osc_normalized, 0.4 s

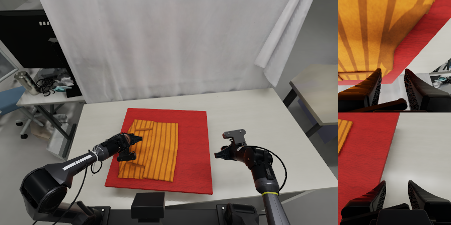R 234 -291 205, 54 9 -83, 16 -99 0, 39. L 329 181 149, 55 15 -82, -13 99 10, 40. Camera -100 -50 889, 63 1 -78, -1 -100 -3

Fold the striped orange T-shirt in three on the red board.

[0.004, -0.001, 0.003, -0.001, -0.006, -0.001, 0.20, 0.030, 0.003, -0.056, 0.001, 0.002, 0.002, 0.19]
